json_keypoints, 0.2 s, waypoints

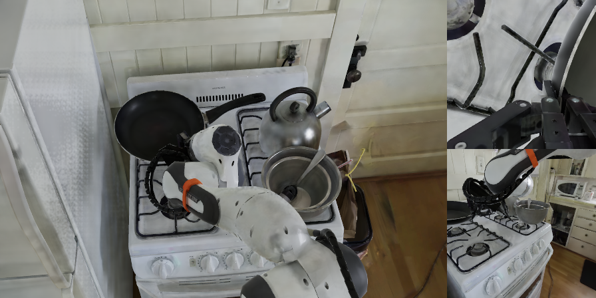R 795 2 109, 60 11 -80, 76 24 60, 5. Camera -37 252 1220, 57 -25 -78, -41 -91 0
{"arm": {"points": [723.6, -11.5, 204.3, 785.6, -1.4, 101.3, 804.5, 4.5, 116.3]}}

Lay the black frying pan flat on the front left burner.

{"arm": {"points": [661.3, -35.7, 209.3, 716.2, -12.1, 104.7, 730.6, -3.3, 116.2]}}
